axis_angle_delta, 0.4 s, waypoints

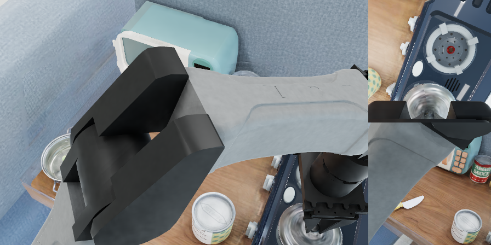R 292 -284 82, 12 7 -99, 43 -90 -1, 14. Camera 18 -218 623, 52 28 -81, 47 -88 0

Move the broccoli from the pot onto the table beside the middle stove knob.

position: -0.1 1.0 4.7; rotation: -0.20 -0.15 -0.97 1.9; gripper: 3.6
